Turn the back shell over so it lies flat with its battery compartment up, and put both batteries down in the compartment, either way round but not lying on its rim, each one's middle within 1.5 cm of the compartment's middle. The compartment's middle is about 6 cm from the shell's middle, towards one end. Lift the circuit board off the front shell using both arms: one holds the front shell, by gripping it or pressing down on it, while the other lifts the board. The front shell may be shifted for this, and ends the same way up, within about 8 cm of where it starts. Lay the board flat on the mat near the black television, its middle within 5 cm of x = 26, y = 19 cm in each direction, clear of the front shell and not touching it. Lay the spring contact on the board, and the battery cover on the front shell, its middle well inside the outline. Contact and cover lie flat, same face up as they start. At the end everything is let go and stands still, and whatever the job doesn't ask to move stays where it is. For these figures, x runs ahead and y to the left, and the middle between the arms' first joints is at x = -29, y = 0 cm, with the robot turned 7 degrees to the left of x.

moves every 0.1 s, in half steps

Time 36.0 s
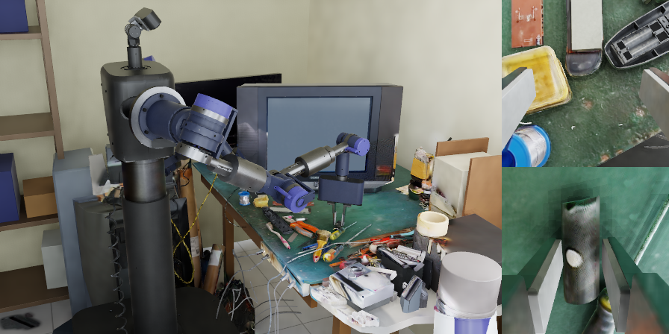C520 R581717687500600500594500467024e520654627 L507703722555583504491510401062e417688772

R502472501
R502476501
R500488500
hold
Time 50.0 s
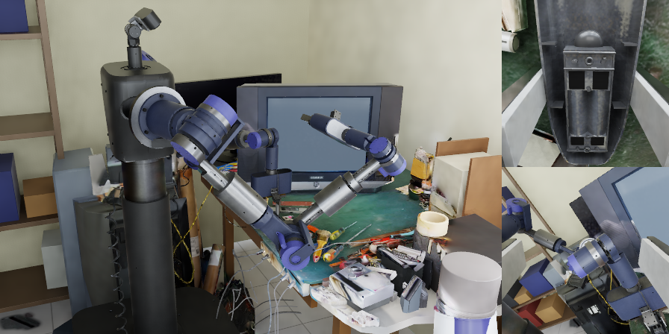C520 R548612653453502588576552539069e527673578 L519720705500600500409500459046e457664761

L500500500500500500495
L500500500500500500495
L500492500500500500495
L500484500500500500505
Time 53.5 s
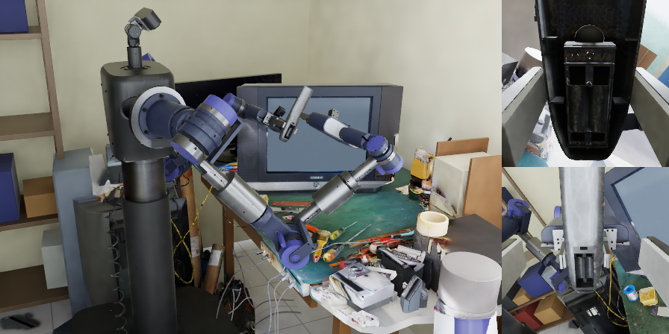C520 R545612661453502588576552539069e526674582 L533622670548495412424448461046e430682752

R433490643e462508584
R463492569e479504541
R493496512
hold
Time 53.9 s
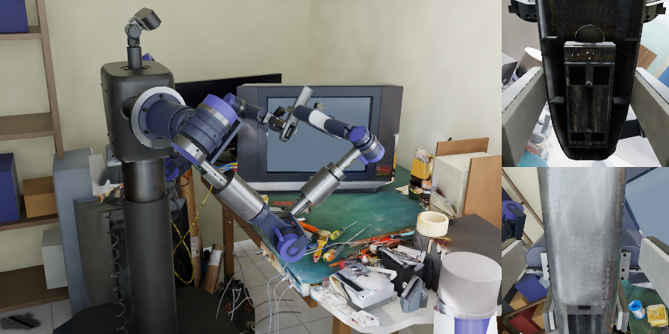C520 R538611675453502588576551540069e522675591 L533622670548495412424448461046e430682752

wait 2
R500500500500500500495
R500500500500500500495
R500500500500500500490
R500500500500500500490
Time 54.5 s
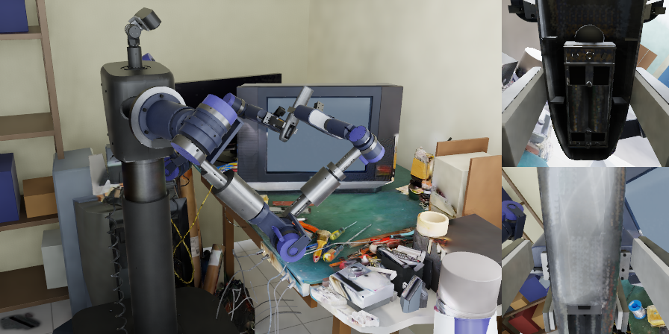C520 R538611675453502588576551540060e522675591 L533622670548495412424448461046e430682752

R500500500500500500490
R500500500500500500490
R500500500500500500490
R500500500500500500490
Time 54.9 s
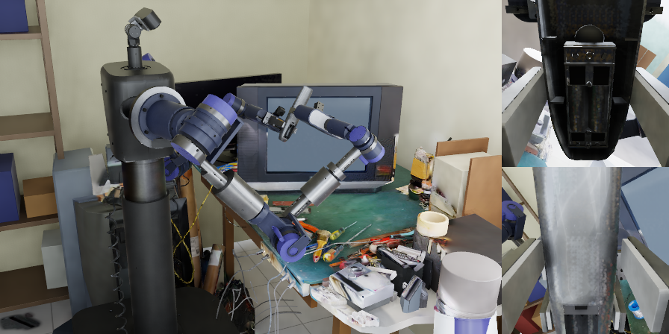C520 R538611675453502588576551539046e522675591 L533621670548495412423449461046e430682752

R500500500500500500490
R500500500500500500495
R500500500500500500495
R500500500500500500495 L500500500500500500518
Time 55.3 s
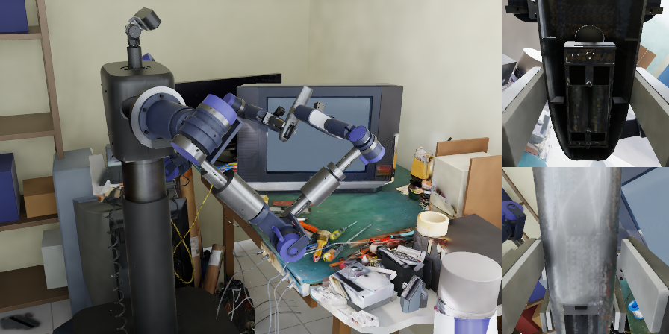C520 R538611675453502588576551539046e522675591 L533621670548495412423449461053e430682752

R500500500500500500505 L500500500500500500518
L500500500500500500505
hold
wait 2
L497498507
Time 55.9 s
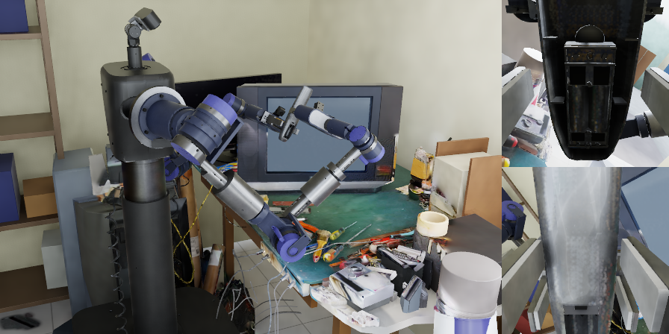C520 R538611675453502588576551539046e522675591 L533621670548495412423448462064e430682753

L493498512
L492498514e507504557
L493500512e511502574
L495502513
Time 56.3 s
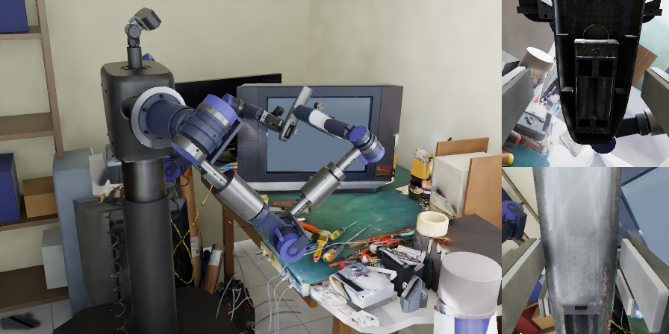C520 R538611675453502588576551539046e522675591 L532622673548495413424448461064e430683762

L495500511
L494498509e506498543
L496496505e511494552
L498496504
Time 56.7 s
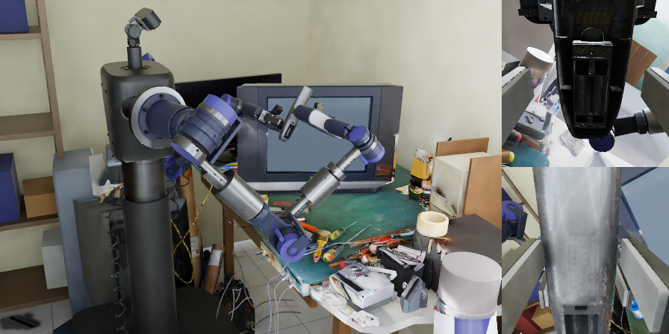C520 R538611675453502588576551539046e522675591 L531621675548495413424448461064e431683769

L498494504
L498494504
L498494504e509494530
L499494502e510492534
